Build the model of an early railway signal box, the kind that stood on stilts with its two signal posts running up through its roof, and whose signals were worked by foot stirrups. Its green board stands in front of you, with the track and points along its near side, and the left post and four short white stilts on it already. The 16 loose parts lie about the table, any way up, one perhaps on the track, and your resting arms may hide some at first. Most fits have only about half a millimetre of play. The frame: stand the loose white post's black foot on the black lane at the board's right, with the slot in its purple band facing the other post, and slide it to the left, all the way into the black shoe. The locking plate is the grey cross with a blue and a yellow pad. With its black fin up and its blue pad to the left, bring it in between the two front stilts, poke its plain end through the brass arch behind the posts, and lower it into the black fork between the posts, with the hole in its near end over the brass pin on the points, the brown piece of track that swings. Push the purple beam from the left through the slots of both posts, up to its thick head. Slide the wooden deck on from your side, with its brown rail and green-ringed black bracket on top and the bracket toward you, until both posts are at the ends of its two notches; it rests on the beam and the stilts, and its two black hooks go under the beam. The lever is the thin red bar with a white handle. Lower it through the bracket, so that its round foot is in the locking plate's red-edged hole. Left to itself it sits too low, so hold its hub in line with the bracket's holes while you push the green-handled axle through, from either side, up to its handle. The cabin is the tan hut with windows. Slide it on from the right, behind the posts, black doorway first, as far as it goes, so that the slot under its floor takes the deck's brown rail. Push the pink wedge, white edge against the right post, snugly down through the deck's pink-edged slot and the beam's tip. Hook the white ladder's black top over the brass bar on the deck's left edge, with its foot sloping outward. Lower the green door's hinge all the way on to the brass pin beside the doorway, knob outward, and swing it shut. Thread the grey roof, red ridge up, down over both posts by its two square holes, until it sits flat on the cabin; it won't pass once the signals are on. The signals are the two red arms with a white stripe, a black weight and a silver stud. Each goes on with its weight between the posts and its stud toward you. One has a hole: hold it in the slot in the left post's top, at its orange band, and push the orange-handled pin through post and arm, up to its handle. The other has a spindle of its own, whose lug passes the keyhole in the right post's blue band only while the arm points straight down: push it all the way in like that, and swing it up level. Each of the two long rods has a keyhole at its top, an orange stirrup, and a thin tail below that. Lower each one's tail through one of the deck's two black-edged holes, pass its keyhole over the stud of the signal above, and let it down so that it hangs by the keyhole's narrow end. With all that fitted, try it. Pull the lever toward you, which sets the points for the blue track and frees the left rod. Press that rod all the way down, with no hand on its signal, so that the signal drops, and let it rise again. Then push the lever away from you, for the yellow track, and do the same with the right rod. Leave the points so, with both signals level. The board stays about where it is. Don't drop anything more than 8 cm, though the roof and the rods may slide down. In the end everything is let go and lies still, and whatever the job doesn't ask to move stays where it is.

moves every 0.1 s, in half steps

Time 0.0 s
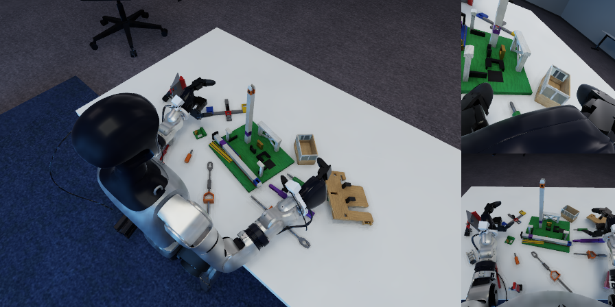C553 R549673369483522596587458525097e496678307 L481667439599491486508454588097e426678380

R500488496500500500460 L496486500500500500460
R502476492500500500460 L488474501500500500460
R501454483500500500460 L475454501500498500460
R504442478500502500474 L463440504500494500473
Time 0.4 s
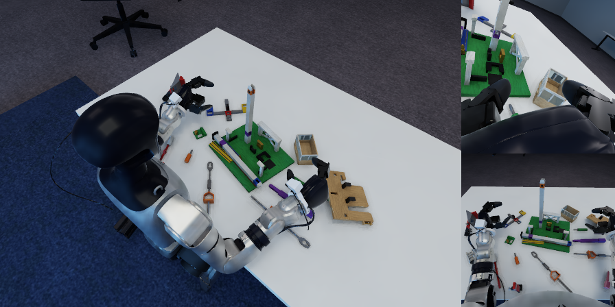C553 R549668367483522596587458525056e497677305 L479663439599492487508454588058e424678380

R506438465501506498486 L446440507502488501485
R509440453501512498495 L434446508502484501494
R512440448502516496500 L426452511502480501500
R514444442504520497500 L421456511504476502500
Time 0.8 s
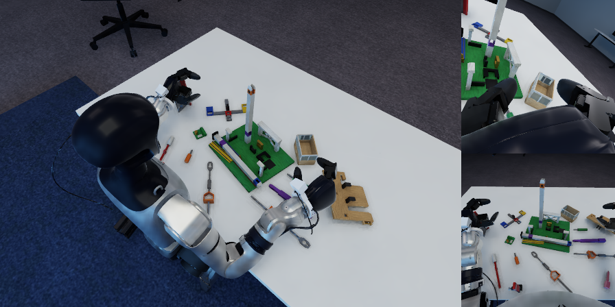C553 R550657360490522597588456519047e499675302 L468655440600494496500453588049e418678378

R514448438504522497500 L419462512504474502500
R516450434503524495500 L417466511504474502500
R511466454502516496500 L442476510502482501500
R512468452502516496500 L440478509504482502500
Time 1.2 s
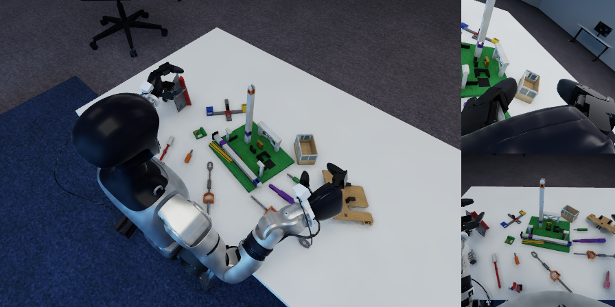C553 R552650351501520598588454508047e499674299 L456650441599496509490451587049e412678377

R513466444502520496500 L430476511503478504500
R517458433502524496500 L414472512505474504500
R512470452501518498500 L440478509504482502500
R512474451501518498500 L438478508504480502500
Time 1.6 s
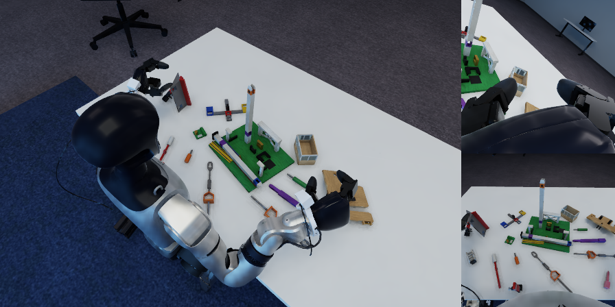C553 R555644342512518598588452498047e500673297 L444646443598498521481449584049e408677375

R515472441502522496500 L429478509503478504500
R518464429503526495500 L415474511502472505500
R513476449502518496500 L438480508503480504500
R512480446501518498500 L438478508504480502500
